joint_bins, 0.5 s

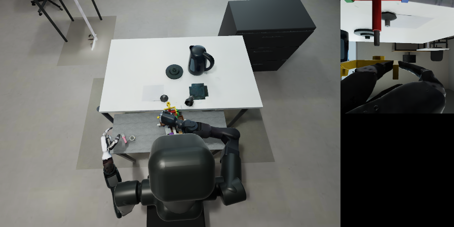R joints -54 -28 62 -16 -99 -11 13, 459 67 157, 91 21 -36, -23 97 0, 5, tips 0 104 164, -1 135 177, -10 98 117, -31 99 119, -48 100 120. L joints 13 20 25 -17 -12 -8 -5, 330 376 161, 71 -70 2, 63 65 42, 52, tips -7 103 160, -6 177 167, 8 110 110, 33 113 109, 41 114 111. Camera 40 24 1092, 40 1 -92, -2 -100 -2

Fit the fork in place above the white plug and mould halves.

122 126 140 128 132 140 130 0 128 128 128 128 128 128 128 128 128 128 128 128 128 128 128 128 128 128 128 128 128 128 143 128 128 128 128 128 128 128 128 128 128 128 128 128 128 128
